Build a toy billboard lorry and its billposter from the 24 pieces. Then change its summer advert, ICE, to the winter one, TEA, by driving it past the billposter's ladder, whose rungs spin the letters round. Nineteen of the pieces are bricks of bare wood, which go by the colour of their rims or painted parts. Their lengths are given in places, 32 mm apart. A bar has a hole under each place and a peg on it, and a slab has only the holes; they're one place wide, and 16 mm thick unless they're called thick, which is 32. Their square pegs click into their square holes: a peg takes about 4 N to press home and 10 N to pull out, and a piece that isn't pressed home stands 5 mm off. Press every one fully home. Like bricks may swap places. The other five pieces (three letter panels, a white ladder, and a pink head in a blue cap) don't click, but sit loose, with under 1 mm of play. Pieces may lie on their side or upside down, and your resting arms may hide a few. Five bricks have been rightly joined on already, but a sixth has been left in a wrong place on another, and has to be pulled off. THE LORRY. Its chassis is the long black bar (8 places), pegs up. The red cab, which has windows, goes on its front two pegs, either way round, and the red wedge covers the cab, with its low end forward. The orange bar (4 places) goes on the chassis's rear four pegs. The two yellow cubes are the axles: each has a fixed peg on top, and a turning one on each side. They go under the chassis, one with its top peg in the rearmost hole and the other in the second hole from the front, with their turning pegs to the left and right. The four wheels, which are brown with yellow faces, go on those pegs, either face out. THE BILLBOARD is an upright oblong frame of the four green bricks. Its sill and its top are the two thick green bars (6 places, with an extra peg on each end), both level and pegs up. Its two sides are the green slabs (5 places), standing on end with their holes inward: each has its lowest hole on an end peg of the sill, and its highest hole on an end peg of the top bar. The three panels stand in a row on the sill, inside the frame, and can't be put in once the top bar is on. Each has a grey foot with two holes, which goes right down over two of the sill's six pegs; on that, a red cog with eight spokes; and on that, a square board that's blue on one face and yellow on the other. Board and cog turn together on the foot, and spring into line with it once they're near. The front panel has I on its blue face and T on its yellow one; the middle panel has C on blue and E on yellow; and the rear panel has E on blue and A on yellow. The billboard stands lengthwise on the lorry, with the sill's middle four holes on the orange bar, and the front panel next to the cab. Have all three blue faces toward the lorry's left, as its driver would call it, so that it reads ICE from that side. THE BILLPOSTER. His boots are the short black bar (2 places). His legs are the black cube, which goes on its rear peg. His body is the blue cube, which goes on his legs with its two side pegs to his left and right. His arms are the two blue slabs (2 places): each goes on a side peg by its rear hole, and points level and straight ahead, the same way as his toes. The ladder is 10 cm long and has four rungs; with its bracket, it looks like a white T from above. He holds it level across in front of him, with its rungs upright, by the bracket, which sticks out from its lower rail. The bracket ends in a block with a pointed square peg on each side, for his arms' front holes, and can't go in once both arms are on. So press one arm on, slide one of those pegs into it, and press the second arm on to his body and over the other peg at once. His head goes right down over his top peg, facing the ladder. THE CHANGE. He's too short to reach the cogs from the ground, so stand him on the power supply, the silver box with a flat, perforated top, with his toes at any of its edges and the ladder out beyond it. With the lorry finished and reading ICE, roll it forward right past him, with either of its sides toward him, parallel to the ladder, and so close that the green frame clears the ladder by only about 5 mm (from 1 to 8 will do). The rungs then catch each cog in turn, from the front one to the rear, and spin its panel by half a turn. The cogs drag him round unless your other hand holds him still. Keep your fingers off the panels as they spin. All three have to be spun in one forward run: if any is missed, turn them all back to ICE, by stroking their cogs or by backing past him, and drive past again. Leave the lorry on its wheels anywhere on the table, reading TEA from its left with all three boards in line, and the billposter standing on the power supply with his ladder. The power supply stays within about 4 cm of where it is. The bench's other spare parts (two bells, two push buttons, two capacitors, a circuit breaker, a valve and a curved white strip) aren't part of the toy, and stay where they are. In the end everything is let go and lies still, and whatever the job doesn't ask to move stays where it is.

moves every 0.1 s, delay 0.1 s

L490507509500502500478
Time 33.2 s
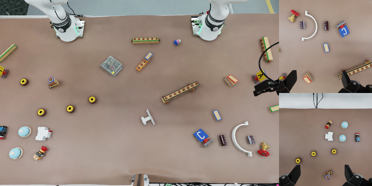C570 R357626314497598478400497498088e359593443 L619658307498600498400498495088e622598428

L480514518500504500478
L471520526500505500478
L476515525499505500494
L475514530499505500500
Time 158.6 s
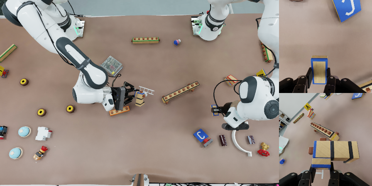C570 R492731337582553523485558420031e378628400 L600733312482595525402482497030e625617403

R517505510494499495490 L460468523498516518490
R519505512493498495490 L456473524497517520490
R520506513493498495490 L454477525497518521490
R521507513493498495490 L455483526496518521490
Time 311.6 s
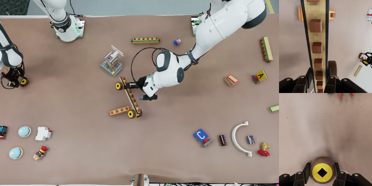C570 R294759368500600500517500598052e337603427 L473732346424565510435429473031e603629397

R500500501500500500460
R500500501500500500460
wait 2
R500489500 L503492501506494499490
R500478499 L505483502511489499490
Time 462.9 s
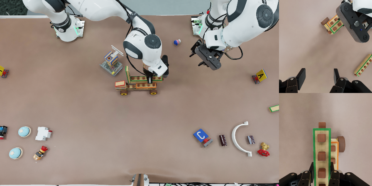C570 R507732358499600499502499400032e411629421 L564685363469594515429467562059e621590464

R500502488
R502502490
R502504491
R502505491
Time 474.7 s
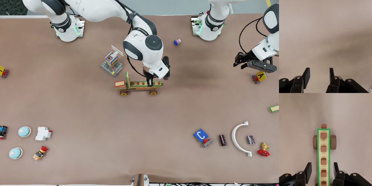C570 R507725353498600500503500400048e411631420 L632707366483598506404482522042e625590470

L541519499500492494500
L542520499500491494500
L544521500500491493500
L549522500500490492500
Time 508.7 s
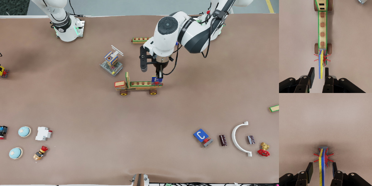C570 R256742385499600500400499505043e335601432 L519703353500600500499500600024e602599433

R501500501500500499460
R500500500500500500472
R500500500500500500488
R500500500500500500492
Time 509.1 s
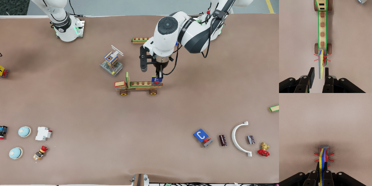C570 R256742385500600500400500505009e335601432 L519703353500600500499500600024e602598433

R500500500500500500492
R500500500500500500492
R500487500 L516487500
R500475500 L532473500
R500460501 L546469502
R500448502 L555469505
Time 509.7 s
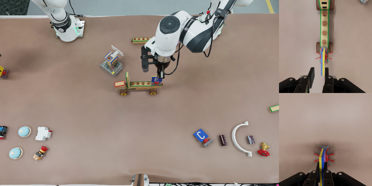C570 R255740384501600500400501505009e336600434 L523699351499600499497501600024e604597436

R502443504 L555475509
R505441505 L553485511502502499500
R506442505 L550493512502502499500
R506443506 L549497511503503500500
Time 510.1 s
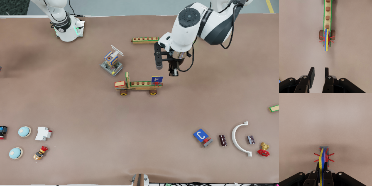C570 R254727383501600500400501504009e338597440 L536693350500600498496502600024e609594443

R505456505 L538499510502503500500
R504457505 L537502509502503500500
R503456506 L536506508501503501500
R503451506 L539509507501503501500
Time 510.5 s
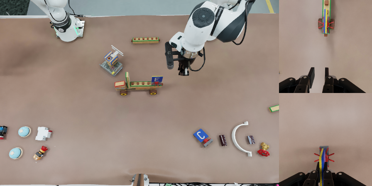C570 R255712383502600499400502504009e341594449 L549694351502600499496501600024e612592449

R502459505 L532507506501503502500
R503456505 L532512505
R503455506 L530516505
R503451506502501502492 L532522505
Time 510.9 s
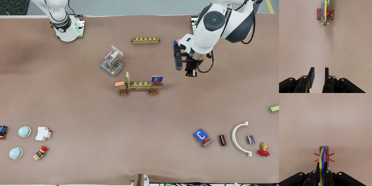C570 R256700383502600499400502504009e343592454 L559698352501600500496500600024e614591451

R502459506502501502492 L526518505
R505457505502500503492 L516510505
R508457505502500503492 L507502505
R511453504502500503492 L502496504
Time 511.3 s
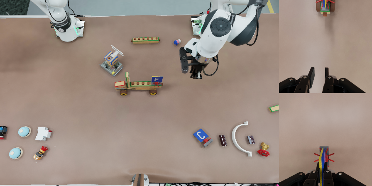C570 R256690383503600499400503503009e345592458 L565704352501600500496500600024e615591452

R510460504502500503492 L501495504
R515460504502499503492 L501495504
R520461504502498503492 L501496504
R525459503502497504492 L501497503
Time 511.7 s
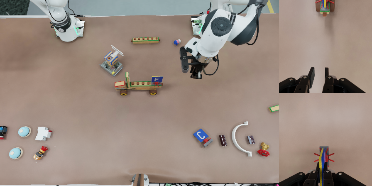C570 R260678383504600499400504500009e346591462 L565703352501600500497500600024e615591452

R520466503501498504492 L501498502
R525469503501497504492
R530473503501496504492
R536473503502495504492
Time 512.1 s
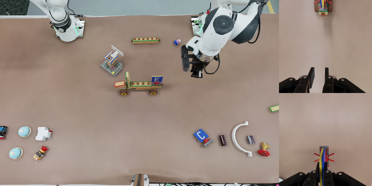C570 R268668381504600499400503495009e349590468 L566702353500600500499500600024e615591454

R530479503502497504492
R534483503501496504492
R537488504501495504492
R543490504501494504492
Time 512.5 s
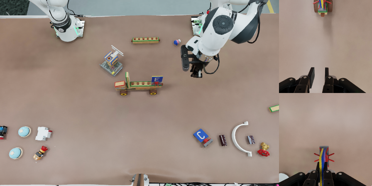C570 R277662379504600500401503489009e351590472 L565702353500600500499500600024e615591454

R535494505501495504492
R537497506501495504492
R539500506501494504492
R544501505501494504492
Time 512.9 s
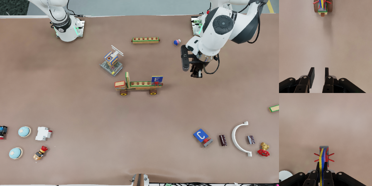C570 R288659378504600500402504481009e353591477 L565702353500600500499500600024e615591454

R536502506500495504492
R537502506500495504492
R538502506500494504492
R543502505500494504492
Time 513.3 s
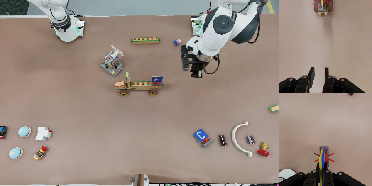C570 R302659376504600501404504472009e355591481 L565702353500600500499500600024e615591454

R536502505499496504492
R537502505499495504492
R539502505499494504492
R544503504499494503492
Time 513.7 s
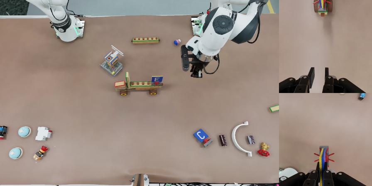C570 R313659375503600502407503464009e356592485 L565702353500600500499500600024e615591454

R536503504499496503492
R538503503499496502492
R540502503498495502492
R546502502498494501492
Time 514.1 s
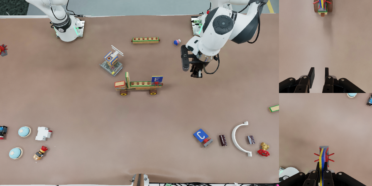C570 R324659373501600502410502457009e356593487 L565702353500600500499500600024e615591454

R539502503498496501492
R541502503498495501492
R542502503498495500492
R547502502498494500492
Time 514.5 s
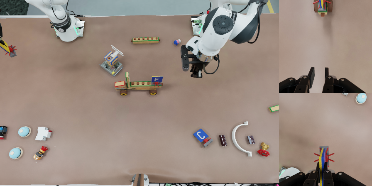C570 R336659372500600502414501449009e357593488 L565703353500600500499500600024e615591454

R538502503499496500492
R539502503499496500492
R541502502498495500492
R545502501498494500492
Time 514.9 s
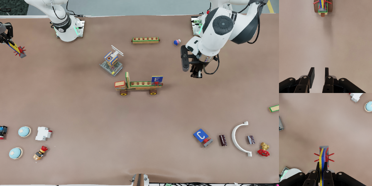C570 R347658371501600502418502443009e356593489 L565703353500600500499500600024e615591453

R537502502498496501492
R538503501498496501492
R539503499498496500492
R544503497498495500492
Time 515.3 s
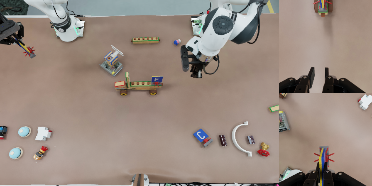C570 R359658370500600502423502436009e356593488 L565703353500600500499500600024e615591453

R535503497498497500492
R537503494498496500492
R539503491498496500492
R545502488498494500492
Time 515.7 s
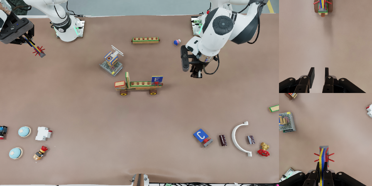C570 R371659371500600502428502431009e356593488 L565703353500600500499500600024e615591453

R537501488498496500492
R539500487498496500492
R541500486498496500492
R546500486498495500492
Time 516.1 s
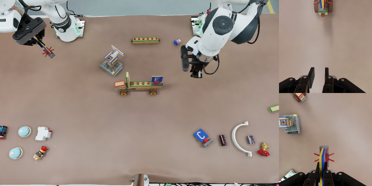C570 R382659370500600502434502425009e357592485 L565703353500600500499500600024e615591453

R538500487498496500492
R539500487498496500492
R541499486498496500492
R547499486498495500492
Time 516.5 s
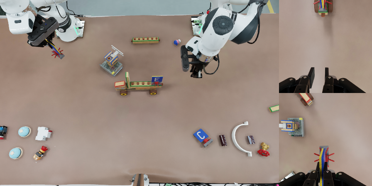C570 R395659368500600502441502419009e358591480 L565703353500600500499500600024e615591453

R539499487498497500492
R541499487499496500492
R542500486499495499492
R547499486499494499492
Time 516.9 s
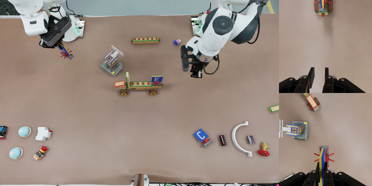C570 R406659366499600502447501415009e360590475 L565703353500600500499500600024e615591453

R539499487498496499492
R541499487498496499492
R543499487498495499492
R549499487498494499492
